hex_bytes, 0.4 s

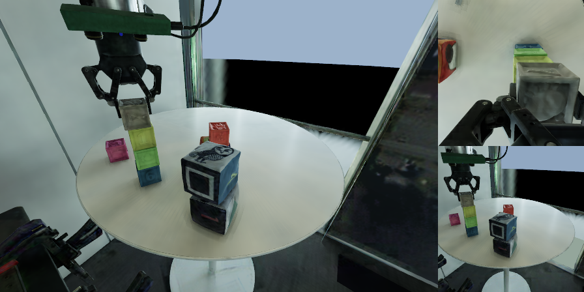R -188 127 372, 0 100 1, -88 1 -47, 57. Camera 324, 1 49 87, 100 -3 0

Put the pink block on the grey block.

7CA80F7607F78067FE176
